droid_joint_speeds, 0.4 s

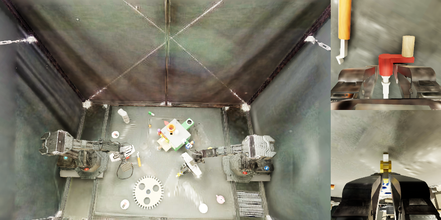R joints -6 2 49 71 25 76, -54 -102 49, -35 49 -79, -81 -58 0, 7. L joints 9 -11 58 2 37 72, 50 253 20, 4 -7 -100, -43 90 -8, 21. Camera -223 0 1250, 44 0 -90, 2 -100 1

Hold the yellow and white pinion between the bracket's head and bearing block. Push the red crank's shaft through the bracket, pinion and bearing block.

[-0.17, -0.40, -0.16, -0.80, 0.37, 0.68, 1.00, -0.11, -0.46, 0.03, -0.15, 0.10, 0.14, 1.00]
